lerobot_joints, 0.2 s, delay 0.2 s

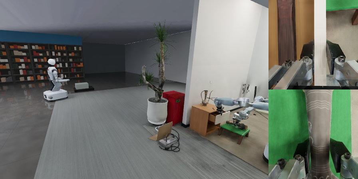R joints 12 65 -87 89 135 -13 71, 486 -168 174, 30 -32 -90, 4 -94 35, 28. L joints -36 -46 84 -64 -44 7 71, 576 201 415, -3 -47 -88, -100 5 0, 16. Camera -285 2298 1271, 83 -50 -24, -51 -86 0
{"right_j1.pos": 12.4, "right_j2.pos": 64.6, "right_j3.pos": -86.8, "right_j4.pos": 89.1, "right_j5.pos": 134.8, "right_j6.pos": -12.7, "right_j7.pos": 71.0, "right_grip.pos": 28, "left_j1.pos": -36.4, "left_j2.pos": -45.5, "left_j3.pos": 83.8, "left_j4.pos": -64.2, "left_j5.pos": -44.3, "left_j6.pos": 6.5, "left_j7.pos": 71.4, "left_grip.pos": 15}

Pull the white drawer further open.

{"right_j1.pos": 12.4, "right_j2.pos": 64.6, "right_j3.pos": -86.8, "right_j4.pos": 89.0, "right_j5.pos": 134.9, "right_j6.pos": -12.7, "right_j7.pos": 71.1, "right_grip.pos": 51, "left_j1.pos": -36.6, "left_j2.pos": -45.6, "left_j3.pos": 84.1, "left_j4.pos": -64.1, "left_j5.pos": -44.5, "left_j6.pos": 6.5, "left_j7.pos": 71.4, "left_grip.pos": 11}
